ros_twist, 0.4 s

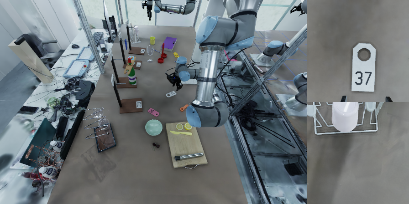R 518 -849 234, 5 -5 -100, 29 -96 6, 88. L 205 248 74, 0 0 -100, 52 -85 0, 60. Camera 403 1107 996, 1 -59 -80, -100 -4 2

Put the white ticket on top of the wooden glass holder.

right_twist: {linear: {x: 0.000, y: 0.000, z: 0.000}, angular: {x: 0.00, y: 0.00, z: 0.00}}
right_gripper: {position: 0.088}
left_twist: {linear: {x: 0.013, y: 0.010, z: -0.037}, angular: {x: 0.00, y: 0.00, z: -0.02}}
left_gripper: {position: 0.061}
